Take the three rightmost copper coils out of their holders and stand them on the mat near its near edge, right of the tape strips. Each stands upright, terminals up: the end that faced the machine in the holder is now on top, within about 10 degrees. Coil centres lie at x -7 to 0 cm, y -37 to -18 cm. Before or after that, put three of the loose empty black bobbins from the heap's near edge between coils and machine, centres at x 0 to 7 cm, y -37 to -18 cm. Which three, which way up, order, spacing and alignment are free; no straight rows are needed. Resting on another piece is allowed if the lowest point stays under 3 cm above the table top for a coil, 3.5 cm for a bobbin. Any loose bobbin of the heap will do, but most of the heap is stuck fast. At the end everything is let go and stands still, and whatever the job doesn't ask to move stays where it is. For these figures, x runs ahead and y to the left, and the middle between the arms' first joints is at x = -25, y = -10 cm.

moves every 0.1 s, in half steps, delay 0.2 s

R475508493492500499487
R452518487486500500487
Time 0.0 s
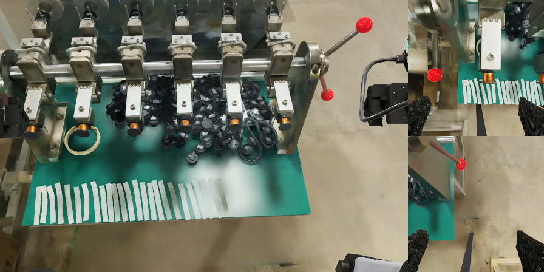C561 R587637343499588547600500501094 L409638336500589545600497505095

R410534478476502499474
R386550468468508501481
R374566467466514501479
R377574471467520499488
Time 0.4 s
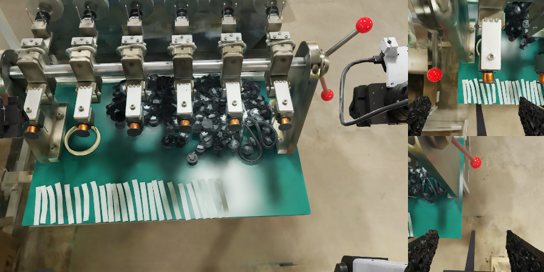C561 R572639343496591542600500509064 L409638336500589545600497505095

R394570481475522497489
R406564489483520496495
R435548495491516495500
R452534501497512496500
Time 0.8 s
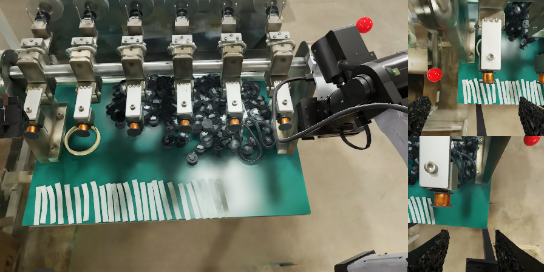C561 R550651339496596527600501510049 L409638336500589545600497505095

R478518505501510496500
R497510505501510496500
R505506503501508496500
R506506501499506496500
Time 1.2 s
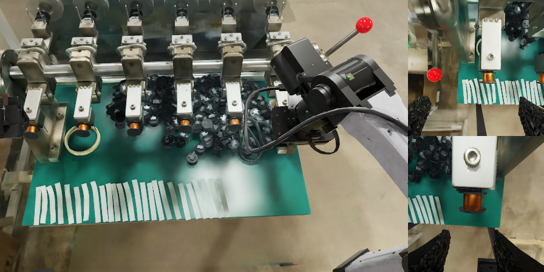C561 R544655339497597526600501507049 L409638336500589545600497505095

R506506501499504496500
R506506499
R504506499
R502504500
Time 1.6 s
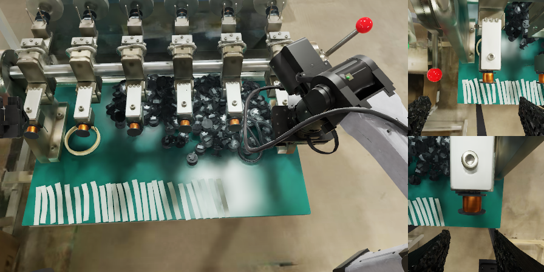C561 R544655339498597526600501506049 L409638336500589545600497505095

hold
hold
hold
hold
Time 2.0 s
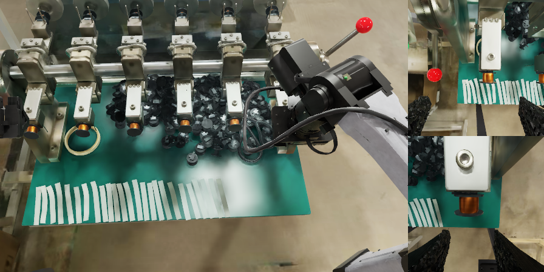C561 R544655339499597526600500505049 L409638336500589545600497505095

R498506516
R497512535
R496514543
R497506547
R497492535507498503500
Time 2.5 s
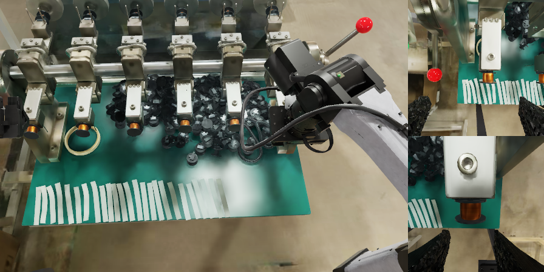C561 R544659341501597523600498504049 L409638336500589545600497505095

R497484523507496505500
R496480515507496505500
R498480512507496505500
R498480512507496505500
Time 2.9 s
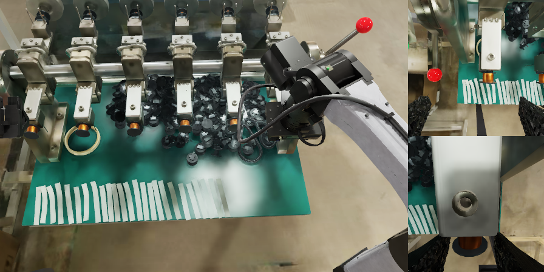C561 R544660344502597523600497503049 L409638336500589545600497505095

R498480512507496505500
R499484510505496503469
R499490504503498504469
R498496500500498502484
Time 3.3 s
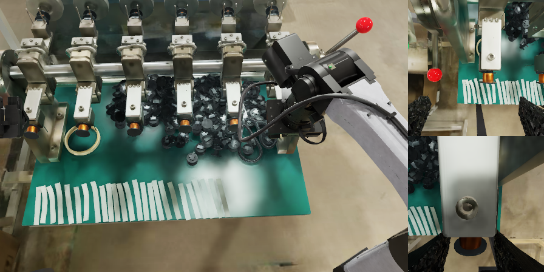C561 R544659345501597526600498504034 L409638336500589545600497505095

R500496500500500502492
R500496500500500502492
R500496500500500502492
R500496484
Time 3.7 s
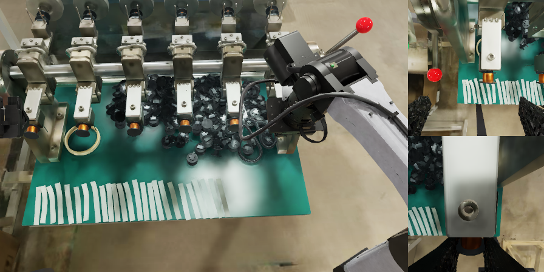C561 R543658346500597525600499505026 L409638336500589545600497505095

R502496469
R502496457
R505498447
R505496449
R504498459
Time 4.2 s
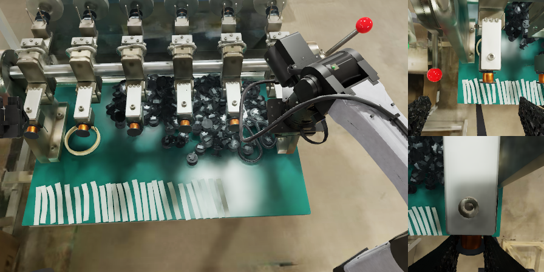C561 R543658344499596527600499506026 L409638336500589545600497505095

R506508471493504497490
R506516473491504495490
R506518473491504495490
R506518473491504495490
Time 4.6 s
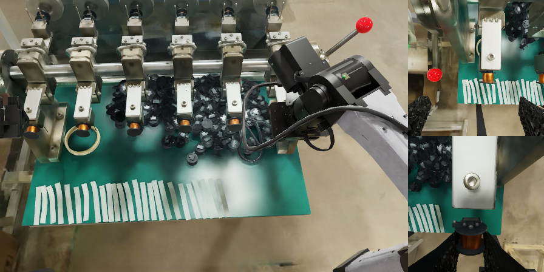C561 R543656342497595530600501506026 L409638336500589545600497505095

R507514477493504495490
R508504485
R507498493
R506498497
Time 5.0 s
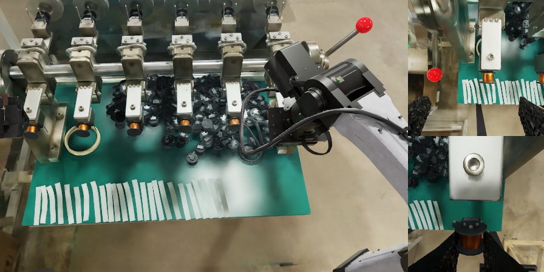C561 R543658340499597526600500505026 L409638336500589545600497505095

R504500499
hold
hold
hold
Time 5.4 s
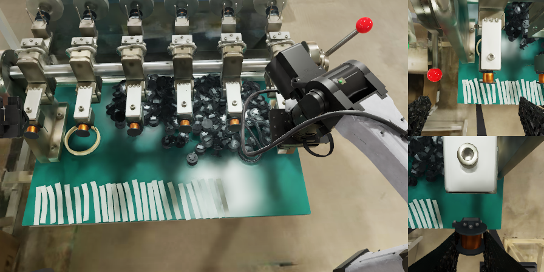C561 R544658339499597526600500504026 L409638336500589545600497505095

hold
R502518486506500501490
R506538471512504500490
R518562467542516500490
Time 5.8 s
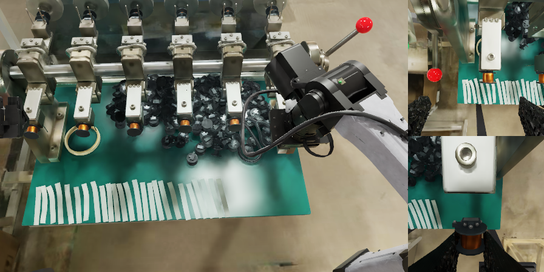C561 R544659338501597526600498504026 L409638336500589545600497505095

R522568487577528501490
R526566512604540504490
R524548541618548510490
R516540556624552517490
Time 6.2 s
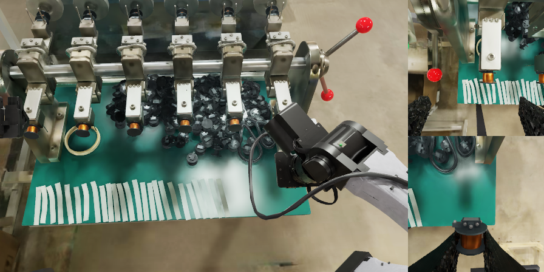C561 R551676324509589544600490501026 L409638336500589545600497505095

R513540553622552523490
R508554541604542524490
R502566532587534526490
R496562527560524522490
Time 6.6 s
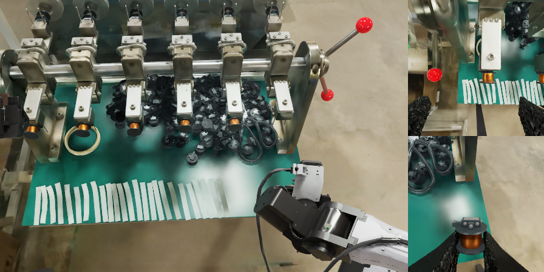C561 R557692326519558579598492482026 L409638336500589545600497505095

R491558521541516518490
R484534518529510520490
R486522516520506515490
R488506512516504512490
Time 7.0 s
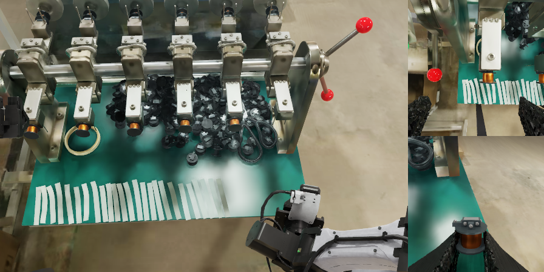C561 R560707327527543586596492474026 L409638336500589545600497505095

R493500509511502509490
R495500505507502505522
R499500504505502503522
R499500504504502501516
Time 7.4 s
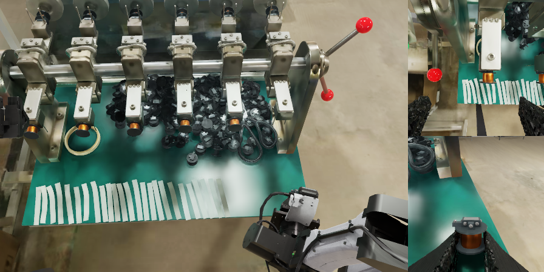C561 R559708328526540588596498472031 L409638336500589545600497505095

R499500504
hold
hold
hold
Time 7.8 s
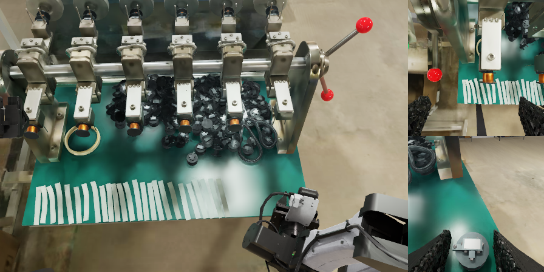C561 R558708328526539588596499472047 L409638336500589545600497505095

hold
hold
R502480500
R502460498499500496500
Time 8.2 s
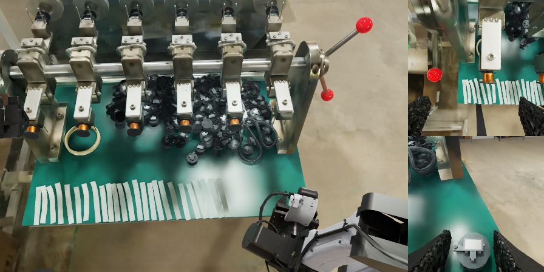C561 R558708328526539588596499472047 L409638336500589545600497505095

R493424493487496496500
R484398488472492490500
R454388478440480490500
R436400463411466484500
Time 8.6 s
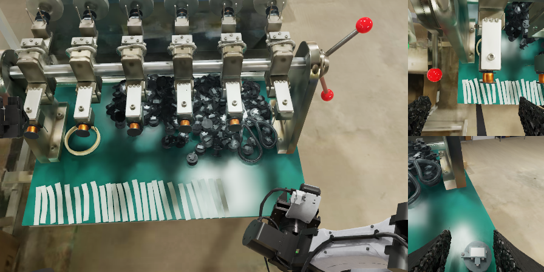C561 R555697329523539589596507472047 L409638336500589545600497505095

R419416455391454483500
R414426448381450487500
R409430454382448490500
R404424463387450498500
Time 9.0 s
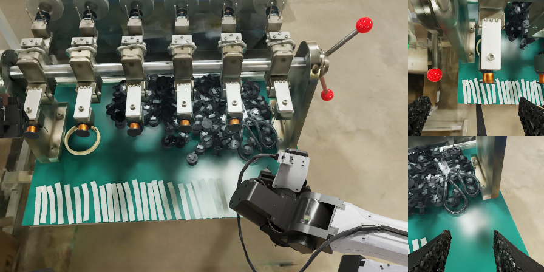C561 R537674331508569572599505484047 L409638336500589545600497505095

R419424483407458501500
R435426497426466504500
R464448499450474503500
R482462501466482503500
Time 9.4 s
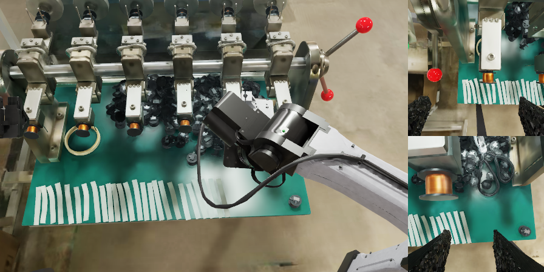C561 R520658337497591540600505498047 L409638336500589545600497505095

R497482482476486501500
R501492478482488501500
R502498473484490500500
R501498478486490502500
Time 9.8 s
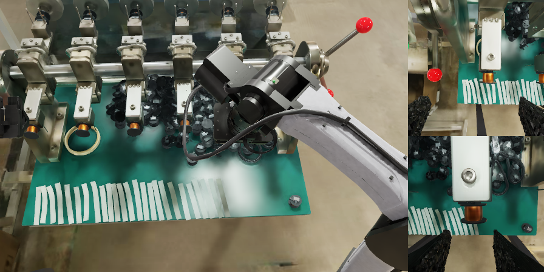C561 R518654340495595532600505501047 L409638336500589545600497505095

R497496482488492504500
R496496484490492503500
R496496486492494503500
R497498490494496503500
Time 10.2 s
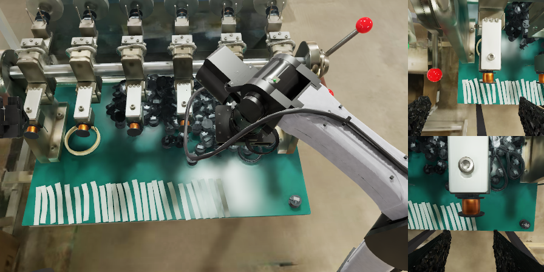C561 R518654338494596529600505503047 L409638336500589545600497505095

R499500494
hold
hold
hold
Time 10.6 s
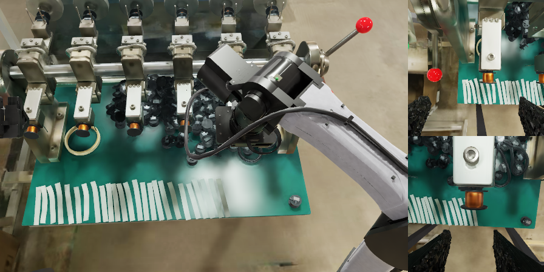C561 R518653337493596526600506505047 L409638336500589545600497505095

hold
R500506514
R500514526
R497520537
R494524541
R487520538
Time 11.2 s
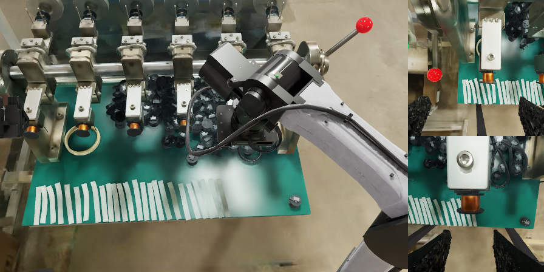C561 R519655339494597524600505504047 L409638336500589545600497505095

R485516534505498503500
R485508524505498505500
R486504518505498505500
R488500514505498505500
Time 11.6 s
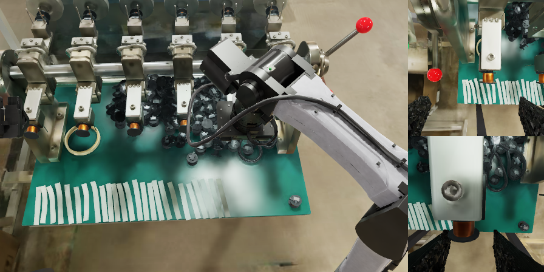C561 R519658343496597523600504504047 L409638336500589545600497505095

R488498512505498505500
R490498512505500505500
R490498512507500505500
R491500511505500503470
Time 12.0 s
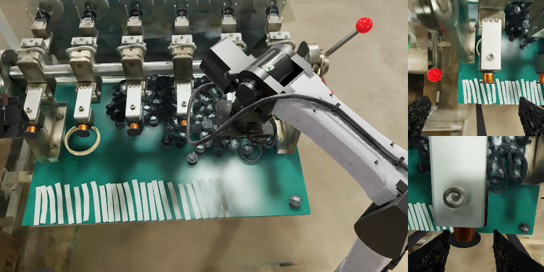C561 R519658343495597523600504505047 L409638336500589545600497505095

R493500507504500501470
R498502502502500500484
R500502502502500500492
R500502502502500500492
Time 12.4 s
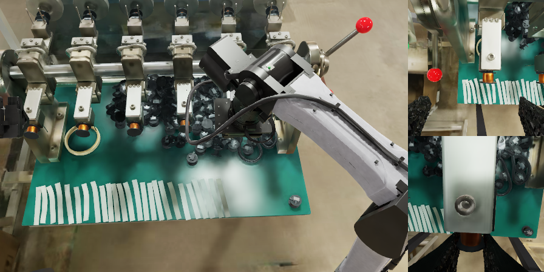C561 R517658344492597525600506505026 L409638336500589545600497505095

R500502502502500500492
R502502488
R502502471502502500490
R505502461
R505502451
R505502453494502499490
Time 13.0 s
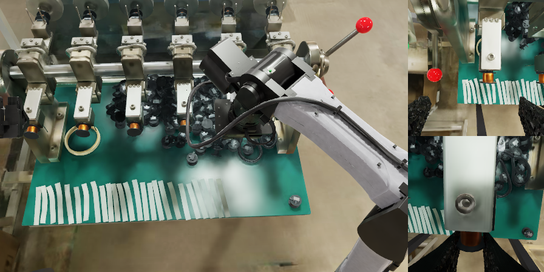C561 R517658344492596528600507505026 L409638336500589545600497505095

R506500459492500497490
R510492472494502501490
R513488476494504501490
R511488476494504501490
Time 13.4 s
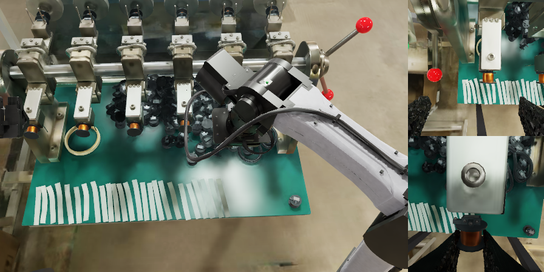C561 R517660341493596528600505506026 L409638336500589545600497505095

R511488476494504501490
R509488477
R507488481
R504490487
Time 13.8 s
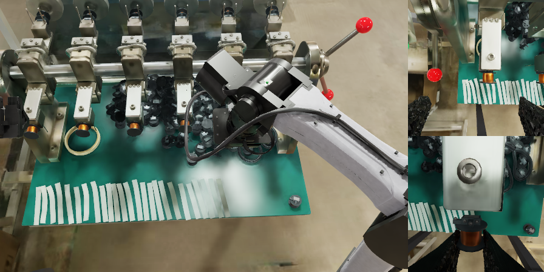C561 R517659340493596526600506505026 L409638336500589545600497505095

R503494493
hold
hold
hold
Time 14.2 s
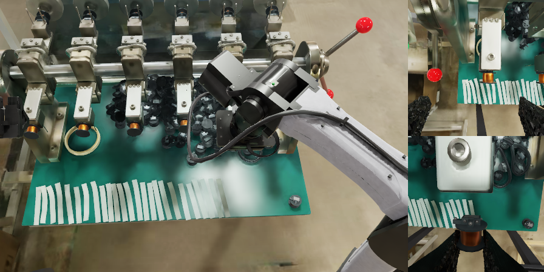C561 R518658338493597525600506504026 L409638336500589545600497505095

R496500503
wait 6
R504518487508500499490
R508536473512502498490
R532566467542510498490
R550580481575520500490
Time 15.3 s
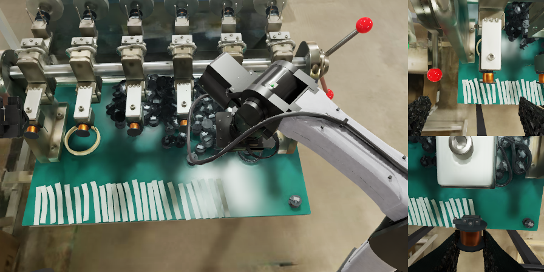C561 R519661334494597525600505506026 L409638336500589545600497505095

R563578505602530504490
R557558534619536511490
R550552552624538519490
R549552548622538521490
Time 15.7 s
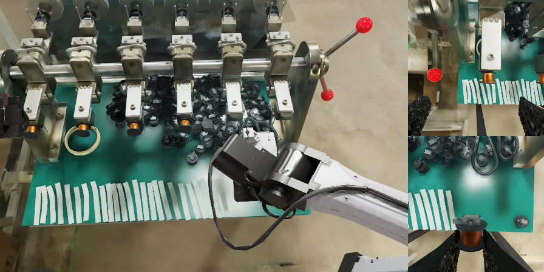C561 R531679324500584554600497504026 L409638336500589545600497505095

R544564536600532520490
R534570527582526521490
R521566523557520516490
R514562516540514513490
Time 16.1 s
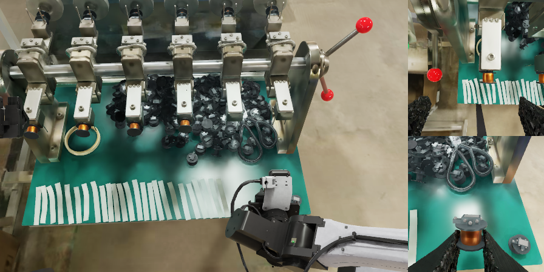C561 R540697326506553585600496495026 L409638336500589545600497505095

R508536515528510512490
R510524511521508509490
R511508509517506506490
R515500506512506502490
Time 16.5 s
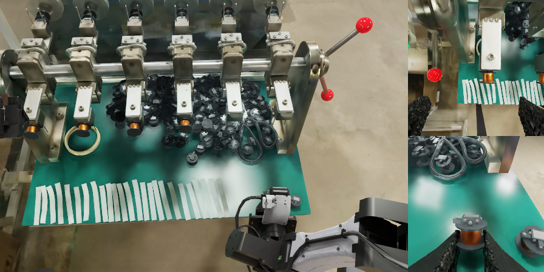C561 R541708327509544590600497492026 L409638336500589545600497505095

R518500501510504499523
R522502501508504497523
R524502501507504495516
R526502500507504493500
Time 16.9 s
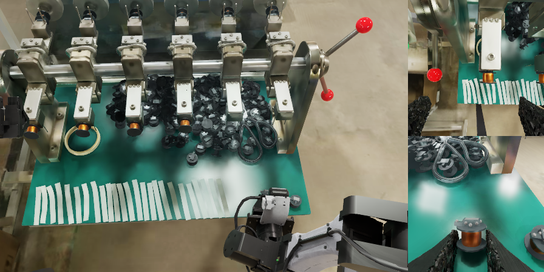C561 R540708328508542591600501491046 L409638336500589545600497505095

R522500501505504493500
R514500500503504495500
R510500501
R506500501
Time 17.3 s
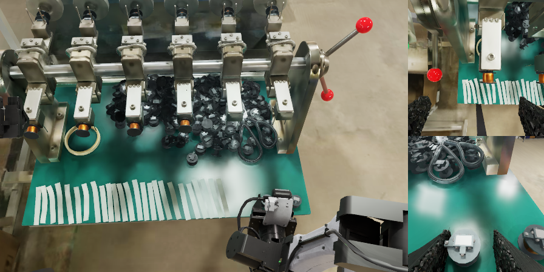C561 R542708328509539591599500490047 L409638336500589545600497505095

R504500499
R504502499
hold
hold
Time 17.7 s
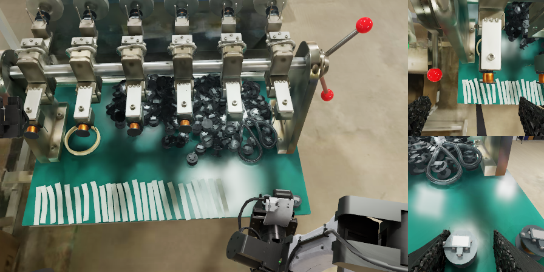C561 R543708328510538592599500489047 L409638336500589545600497505094

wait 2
R502482500
R502466500499500496500
R493434495491498495500
R483410492483496494500
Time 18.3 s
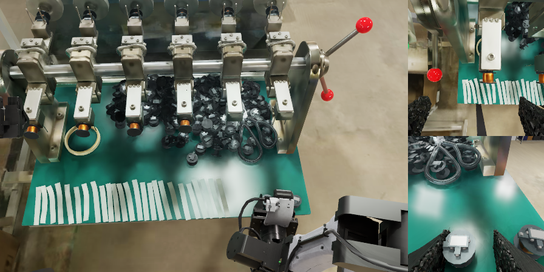C561 R544707327511539592599498489047 L409638336500589545600497505094

R450398487459490498500
R430406476437484495500
R409420468416476494500
R400430462405474497500
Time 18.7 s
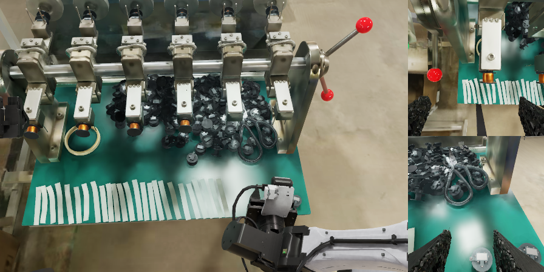C561 R534689328506547588600504492047 L409638336500589545600497505094

R396436462401472498500
R389438461399470500500
R393434473405470501500
R396426480412472504500
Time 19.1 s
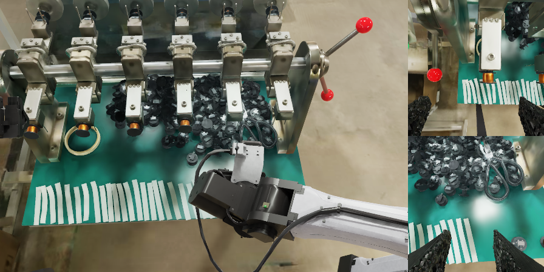C561 R513672329496577563600508497047 L409638336500589545600497505094

R416430494430474506500
R434436503444478506500
R462454505462482505500
R475464510475486506500
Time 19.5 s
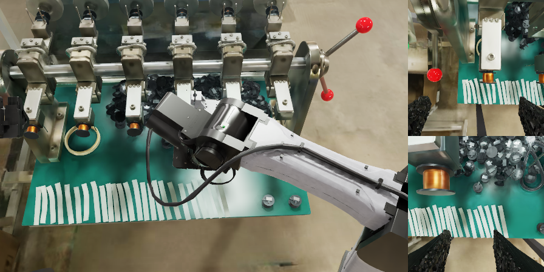C561 R496658334487592537599514500047 L409638336500589545600497505094

R491482495482488503500
R494490489486488502500
R496496482488488504500
R492496485491490505500
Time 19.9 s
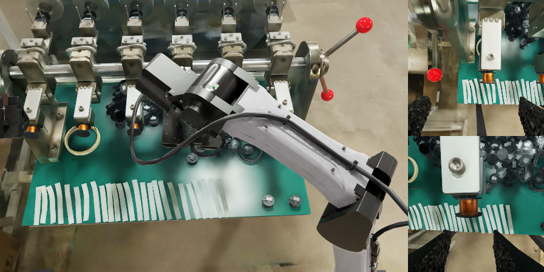C561 R494654338486594530599514501047 L409638336500589545600497505094

R488496490493490507500
R489494491493492507500
R489494493495492507500
R492494497497496505500
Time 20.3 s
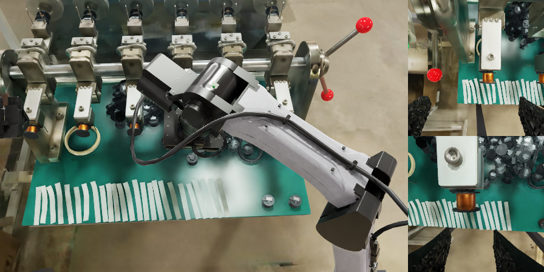C561 R494655336486595527599514503047 L409638336500589545600497505094

R494496499
R496498501
hold
hold
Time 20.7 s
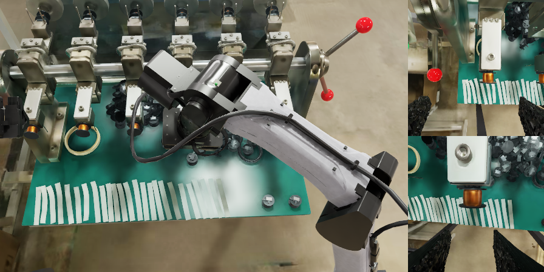C561 R493653336483595526598517505047 L409638336500589545600497505094

hold
hold
hold
hold
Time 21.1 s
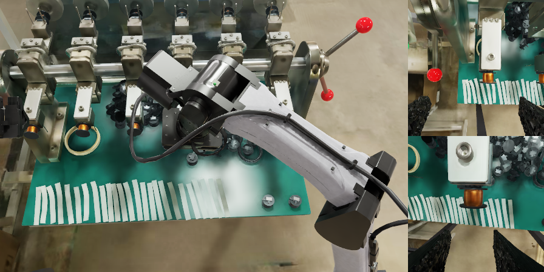C561 R493654336483595525599516505047 L409638336500589545600497505094

R498506514
R498514527
R495520537
R493522539
R487514534
R482508529503496506500
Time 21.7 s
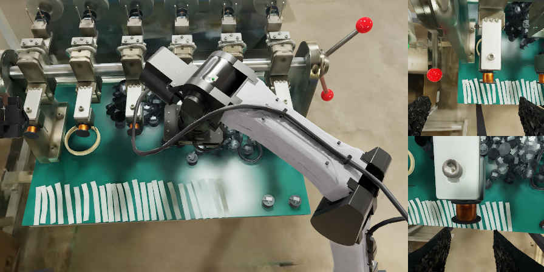C561 R494657340486596524599513503047 L409638336500589545600497505094

R480500519505496507500
R482496513505496507500
R483496508505496507500
R485496508503498508500
